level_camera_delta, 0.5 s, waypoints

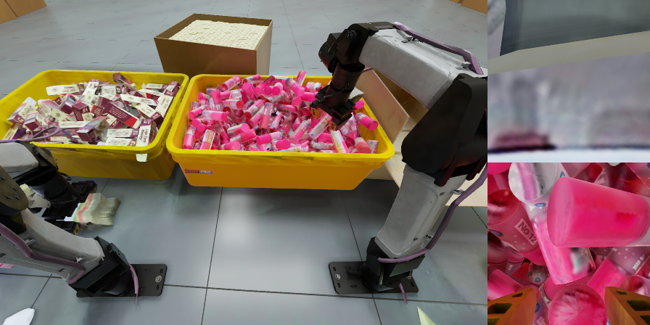R 252 377 480, 6 98 18, 60 11 -79, 49. L -478 541 251, -13 99 -2, -7 1 100, 94. Camera 566, 0 77 64, 100 0 0

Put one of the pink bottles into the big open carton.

R500494497501500502499 L499500503502501501500
